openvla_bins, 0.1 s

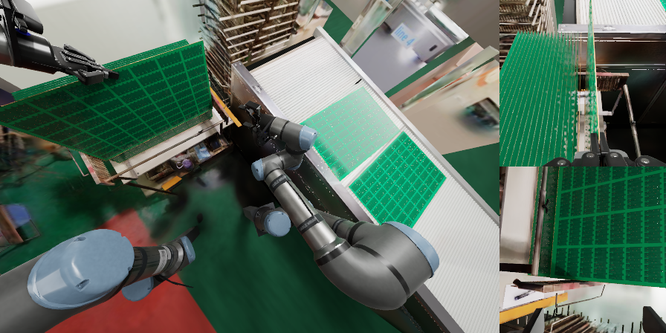R -35 -228 621, -78 -44 45, -17 -54 -82, 88. L -427 -287 436, 47 -20 86, 59 79 -14, 3. Camera 674, 16 -24 -96

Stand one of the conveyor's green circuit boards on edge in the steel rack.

128 128 128 128 128 128 254 128 129 133 128 128 128 0
